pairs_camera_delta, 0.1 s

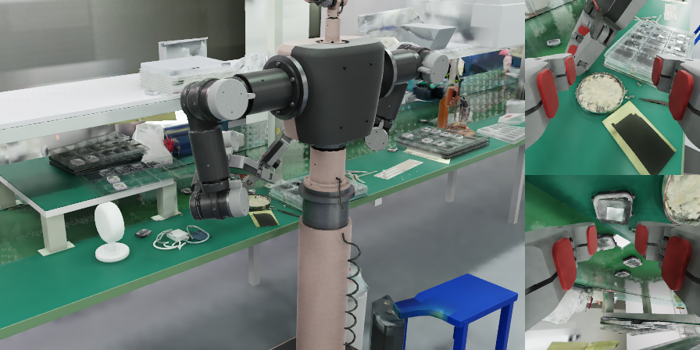R -67 42 2300, -60 70 39, -19 34 -92, 56. L -18 6 2118, 39 19 90, 90 15 -42, 106. Base. Camera 860, 0 -94 -34

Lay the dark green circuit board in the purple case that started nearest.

R: position x=+4 y=-11 z=-4 rotation rx=-0.1 ry=+0.2 rz=-0.3 grip=+4 | L: position x=+0 y=+0 z=+0 grip=-1
